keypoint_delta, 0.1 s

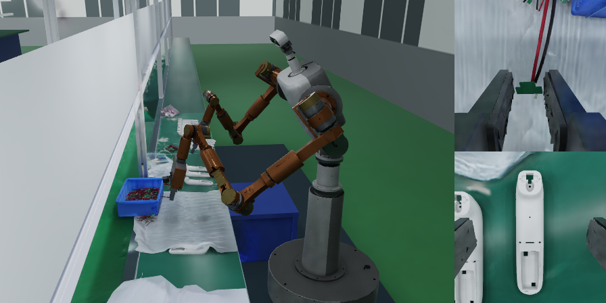R -173 751 2094, -39 92 5, 12 -1 99, 57. L -222 756 1549, -26 96 -4, -12 1 99, 15. Base. Camera 868, 0 34 94, 100 0 0

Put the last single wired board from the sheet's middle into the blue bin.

R500500500501500505499500496 L462499529494497492495497502 B500500500
